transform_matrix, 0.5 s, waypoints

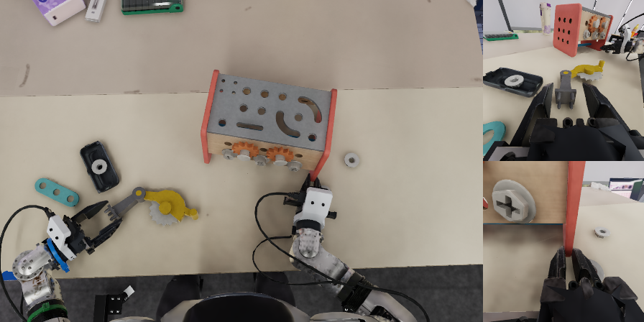R 282 -170 22, 93 -19 -32, -20 -98 0, 11. L 213 250 45, 63 -76 -19, -75 -65 12, 46. Camera 103 -6 847, 26 -1 -97, -2 -100 1
right matrix: 0.318 -0.196 0.928 0.282 -0.060 -0.981 -0.187 -0.170 0.946 0.004 -0.323 0.022; gripper: 0.011
left matrix: 0.210 -0.750 0.628 0.213 -0.070 -0.652 -0.755 0.250 0.975 0.115 -0.189 0.045; gripper: 0.046

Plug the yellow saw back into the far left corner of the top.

right matrix: 0.317 -0.197 0.928 0.282 -0.058 -0.980 -0.188 -0.170 0.946 0.006 -0.323 0.023; gripper: 0.000
left matrix: 0.407 -0.533 0.742 0.228 -0.104 -0.834 -0.543 0.243 0.908 0.144 -0.394 0.078; gripper: 0.047
